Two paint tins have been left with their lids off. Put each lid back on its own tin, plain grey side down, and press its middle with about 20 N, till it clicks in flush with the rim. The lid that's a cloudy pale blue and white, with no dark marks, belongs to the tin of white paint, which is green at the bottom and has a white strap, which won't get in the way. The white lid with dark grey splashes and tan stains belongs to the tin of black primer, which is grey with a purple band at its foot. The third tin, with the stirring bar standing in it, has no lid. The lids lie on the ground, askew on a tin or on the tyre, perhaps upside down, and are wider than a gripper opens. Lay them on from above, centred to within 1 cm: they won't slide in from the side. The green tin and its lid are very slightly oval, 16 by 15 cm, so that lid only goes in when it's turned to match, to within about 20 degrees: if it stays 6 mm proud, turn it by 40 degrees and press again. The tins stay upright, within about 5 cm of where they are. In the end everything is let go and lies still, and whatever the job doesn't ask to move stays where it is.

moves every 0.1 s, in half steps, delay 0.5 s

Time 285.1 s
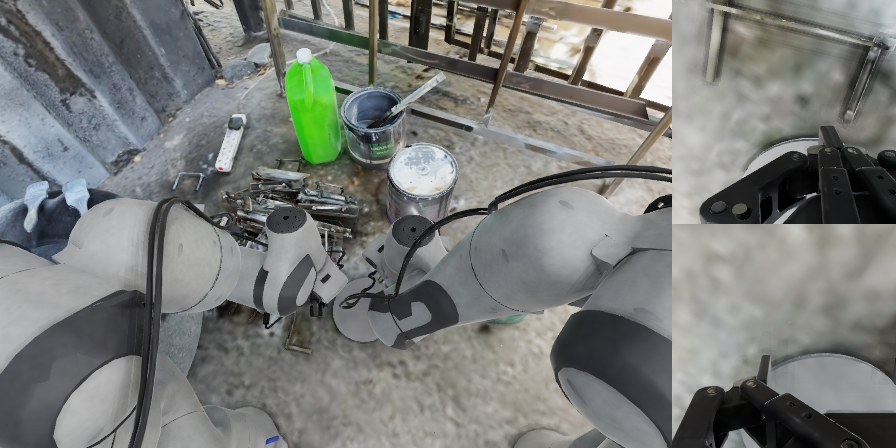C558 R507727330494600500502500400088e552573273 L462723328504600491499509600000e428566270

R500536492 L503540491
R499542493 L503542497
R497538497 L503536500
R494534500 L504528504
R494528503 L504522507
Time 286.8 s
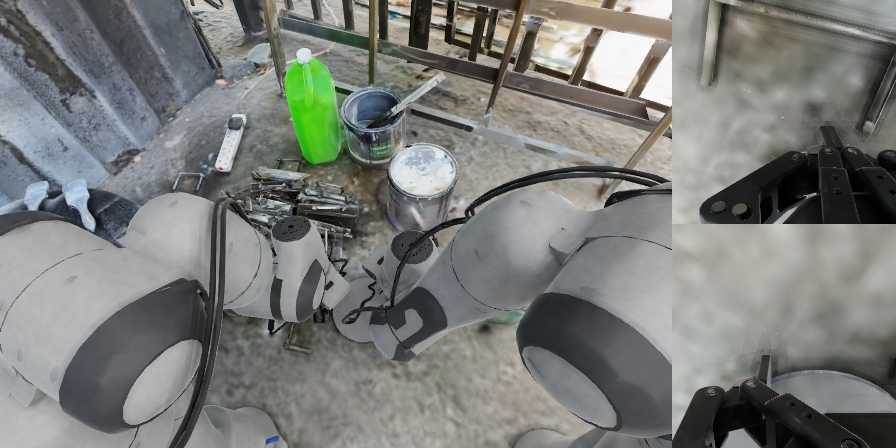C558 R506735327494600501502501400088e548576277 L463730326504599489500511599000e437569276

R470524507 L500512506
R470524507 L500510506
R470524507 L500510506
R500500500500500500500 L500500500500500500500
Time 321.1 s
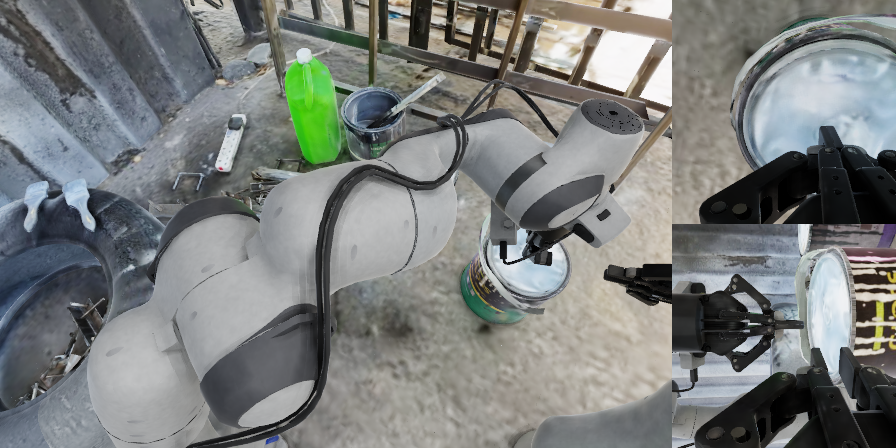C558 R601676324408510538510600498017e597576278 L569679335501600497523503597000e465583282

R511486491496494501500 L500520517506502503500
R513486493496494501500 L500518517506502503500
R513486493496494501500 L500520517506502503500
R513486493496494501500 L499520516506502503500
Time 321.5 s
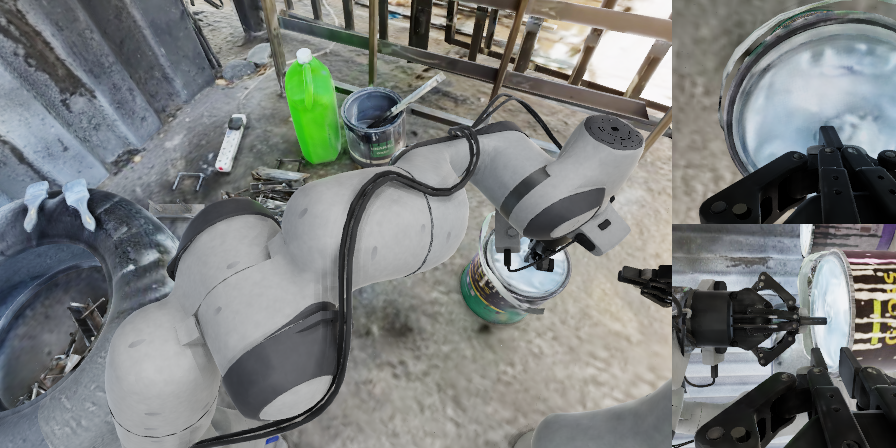C558 R605675323408509538509600498017e599576278 L570685335501600497523503597000e467585283

R513486493496494501500 L499518516
R513486493496494501500 L499518516
R511490494494494500500 L499520516
R510494496 L499518516
R504496499 L499518516
L499518516
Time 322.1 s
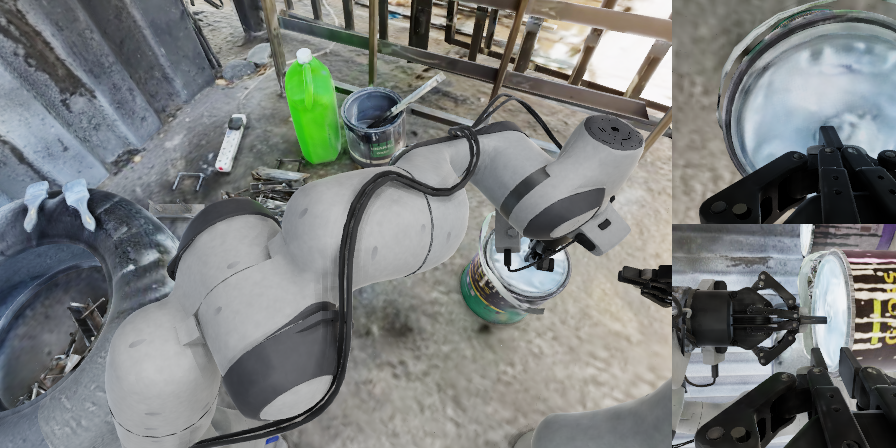C558 R605675323408509538509600498017e599576278 L571685335501600497522502597000e468585283

L499518516
L499518516
L499518513
L500518511
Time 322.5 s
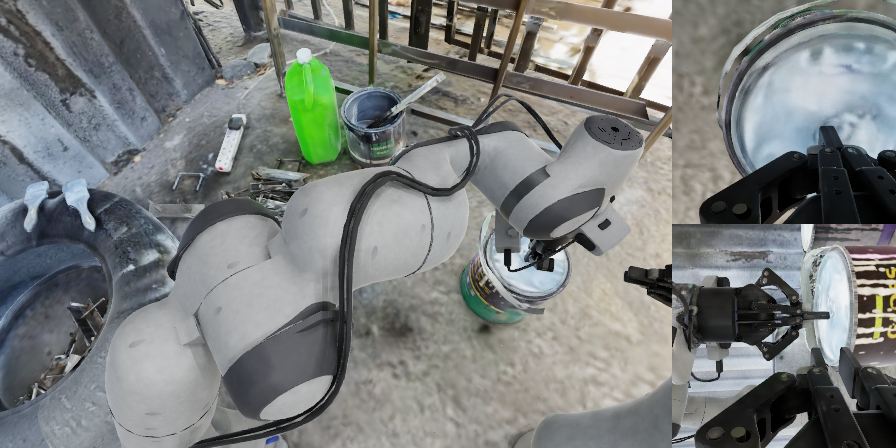C558 R606673322407510536509600497017e599577278 L571685335501600497522502597000e468585283

L499518510
L500518508
L497532506500500503500
L493546501499500504500
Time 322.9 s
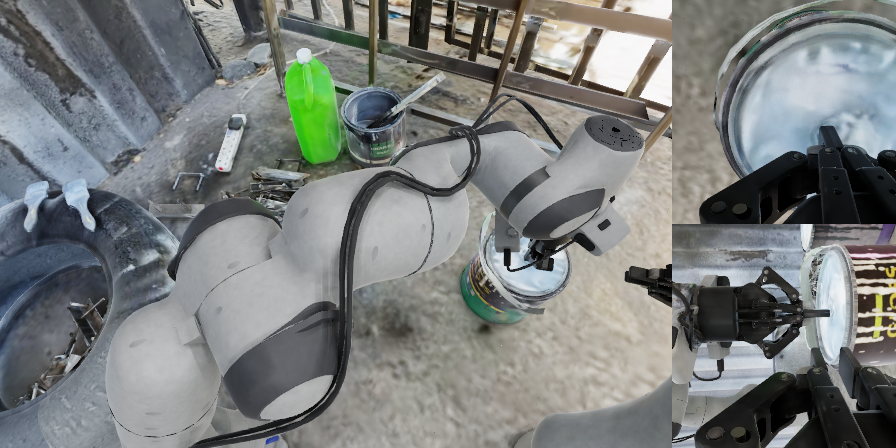C558 R607673322407510535509600496017e599577279 L571685336501600498523502597000e468585283

L490560496497500506500
L486574492494500509500
L484588487493500510500
L480602483490498510500
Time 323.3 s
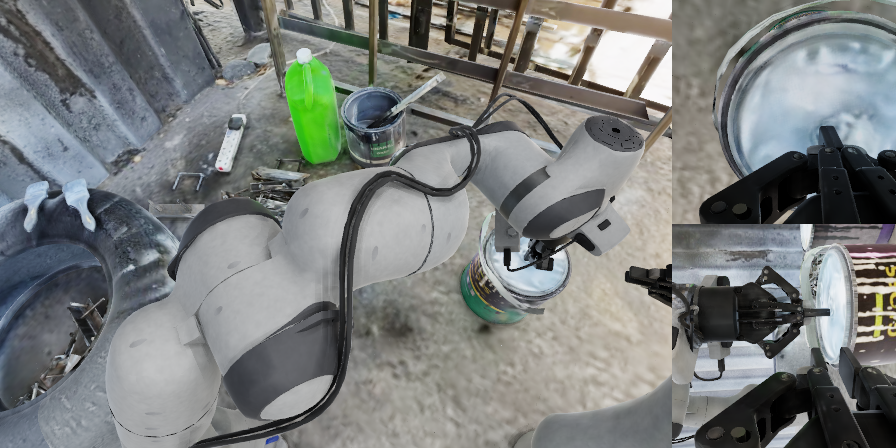C558 R607673322407510535509600496017e599577279 L571685336501600499523501597000e468585283

L483592486492498509500
L483592486492500509500
L483592486492500509500
L483592486492500509500
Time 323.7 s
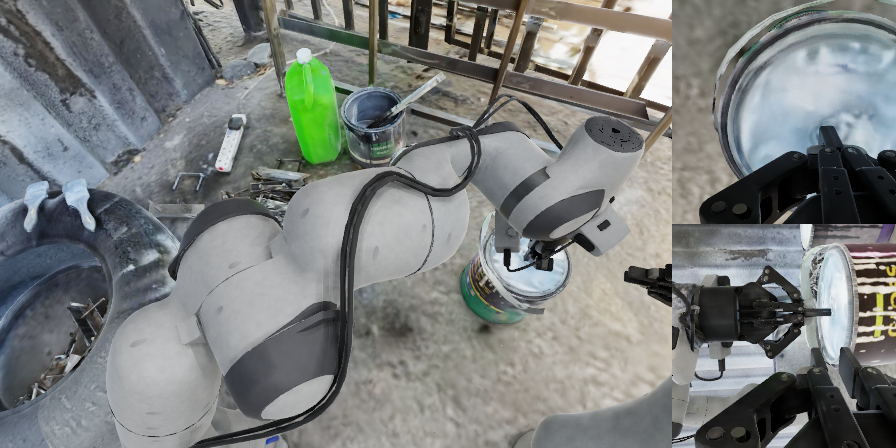C558 R606673322407510535509599496017e599577279 L571686336500600498523502597000e468586283

L483592486492500509500
L483592486492500509500
L483592486492500509500
L483592486492500509500
L483592486492500509500
L483592486492500509500
R500500500500500500540 L487552490494500506500
R500500500500500500540 L494512494497500503500
R500500500500500500540 L486476497499500501540
R500500500500500500540 L476440502500500500540
R500500500500500500540 L451410502500500500540
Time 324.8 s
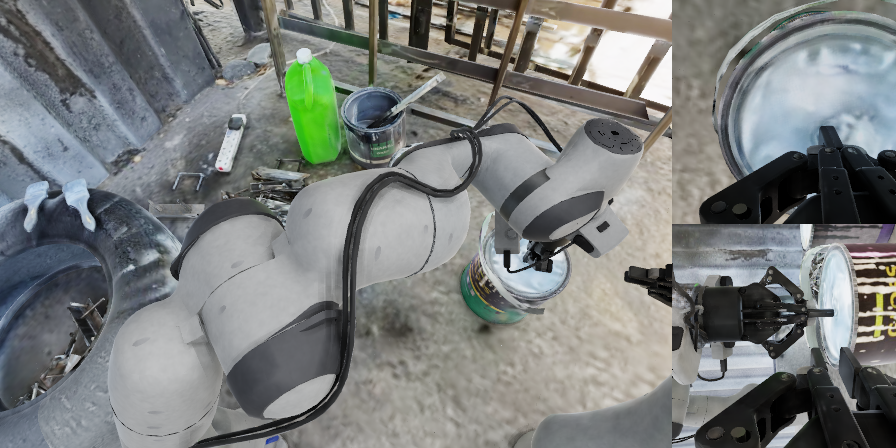C558 R606673322407510535509599496017e599577279 L570686336500600498523502597000e468586284

R500500500500500500539 L425384502499500501540
R500500500500500500529 L402370496499502501540
R500500500500500500520 L388368491497504503540
R500500500500500500510 L383374485496504501540
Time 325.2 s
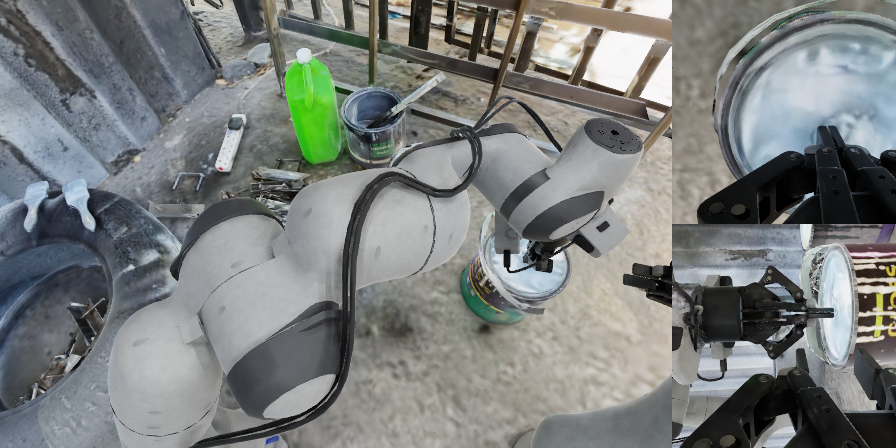C558 R606673322407510535509599496045e599577279 L571686336500600498523502597008e467585283

L381380481496504501539
L408418477494504500530
L436452474494506500520
L462482471492506500512
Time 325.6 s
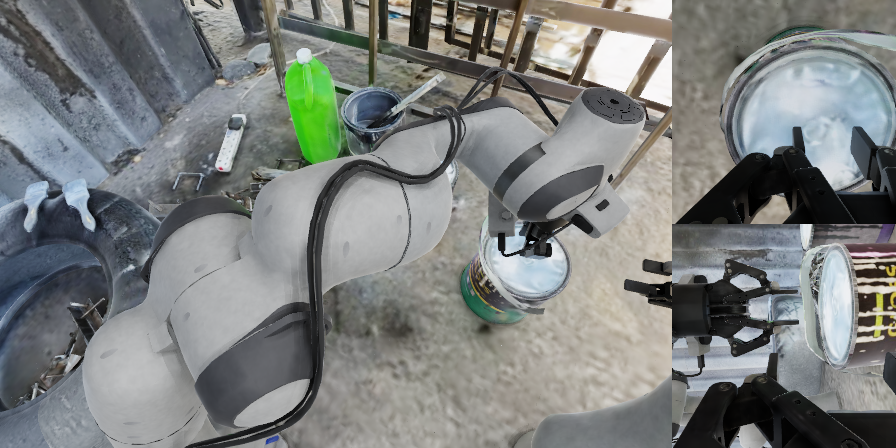C558 R606673322407510535509599496082e599577279 L565672339501600500521500598044e462581281

L476498470492506500500
L480502475492506500500
L483498478492506500500
L486494480493506499500
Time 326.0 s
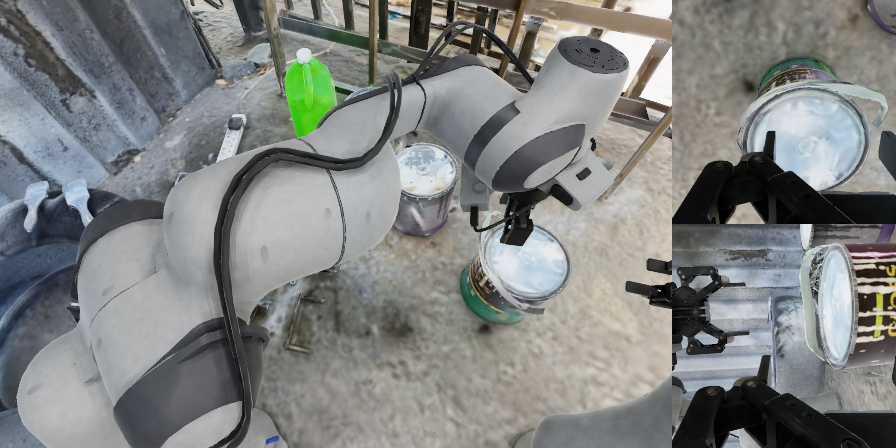C558 R606673322407510535509599496088e599577279 L552656341500600502520498598081e452574276

L486492480493506499500
L487490482493506499500
L487490482494506500500
L487490482494504500500
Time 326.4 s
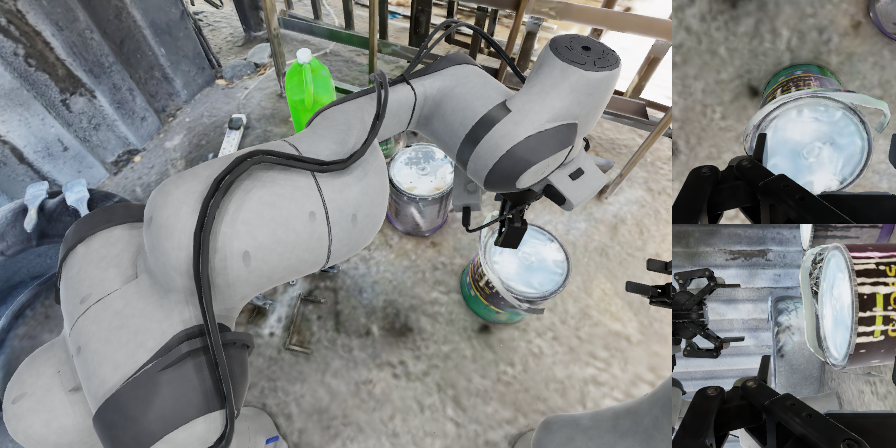C558 R606673322407510535509599496088e599577279 L550656339500600501520499598087e450572275

L487490482494504500500
L487490482494504500500
L487490482494504500500
L487490482494504500500
L487490482494504500500
L489492486
L489494492
L491498494
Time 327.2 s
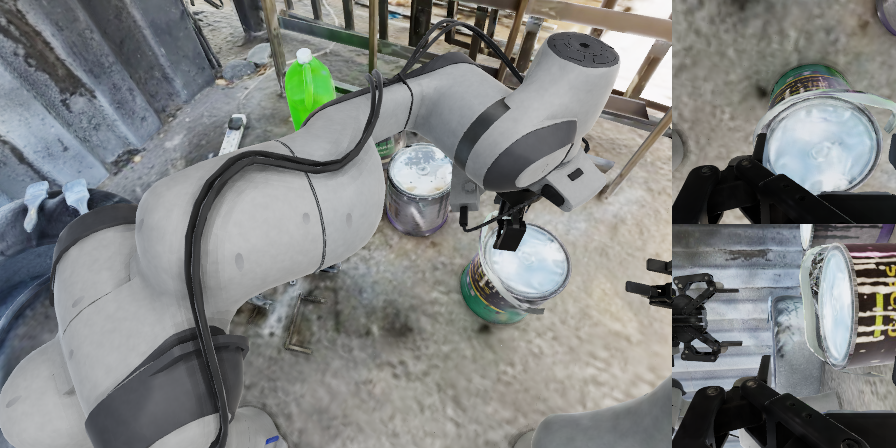C558 R606673322407510535509599496088e599577279 L549655337499600499522501598087e449572274

done
